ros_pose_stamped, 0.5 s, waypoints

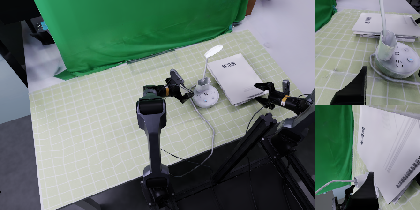R 245 -312 78, 83 32 -47, -43 -18 -88, 76. L 376 15 89, 15 -88 -45, -98 -17 2, 90. Camera -208 366 1040, 49 -17 -86, -33 -94 0
right_pose: {position: {x: 0.2447, y: -0.3118, z: 0.0781}, orientation: {x: -0.710, y: 0.480, z: -0.296, w: 0.423}}
right_gripper: {position: 0.0763}
left_pose: {position: {x: 0.3755, y: 0.0148, z: 0.0885}, orientation: {x: 0.656, y: -0.542, z: 0.396, w: 0.344}}
left_gripper: {position: 0.0898}

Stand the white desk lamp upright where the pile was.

right_pose: {position: {x: 0.2289, y: -0.3184, z: 0.0807}, orientation: {x: -0.718, y: 0.473, z: -0.301, w: 0.413}}
right_gripper: {position: 0.0757}
left_pose: {position: {x: 0.3757, y: 0.0153, z: 0.0882}, orientation: {x: 0.655, y: -0.546, z: 0.397, w: 0.340}}
left_gripper: {position: 0.0901}
